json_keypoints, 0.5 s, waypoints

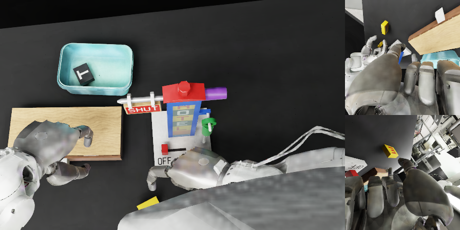R 280 66 71, -20 62 -76, -95 -31 0, 29, tips -46 -77 197, -44 -114 198, -24 -79 96, -4 -83 91, 16 -88 80. L 375 196 130, -3 -24 -97, 99 -12 0, 33, tips -46 73 197, -44 114 197, -25 76 99, -5 79 94, 14 82 84. Camera 191 54 871, 31 -5 -95, -17 -99 0
{"right": {"points": [303.7, -8.1, 161.5, 303.2, 74.1, 70.7, 256.4, 58.8, 70.4], "thumb": [-46.1, -76.9, 197.1], "index": [-44.0, -114.1, 197.7], "middle": [-23.9, -78.6, 96.0], "ring": [-4.3, -82.7, 90.7], "little": [16.4, -88.2, 79.6]}, "left": {"points": [379.4, 224.2, 246.2, 401.8, 192.4, 129.6, 348.9, 199.0, 129.8], "thumb": [-45.5, 73.0, 197.4], "index": [-44.4, 114.5, 197.2], "middle": [-24.8, 76.2, 99.3], "ring": [-4.7, 78.6, 94.0], "little": [14.2, 82.2, 84.5]}}

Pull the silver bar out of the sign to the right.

{"right": {"points": [303.5, -7.8, 161.9, 304.6, 74.7, 70.9, 254.7, 58.5, 70.7], "thumb": [-45.8, -77.3, 196.9], "index": [-43.8, -113.6, 197.5], "little": [16.3, -88.2, 79.6]}, "left": {"points": [436.4, 143.6, 347.4, 463.1, 133.3, 227.5, 407.7, 138.0, 227.7], "thumb": [-45.2, 73.6, 197.2], "index": [-44.1, 113.7, 197.0]}}
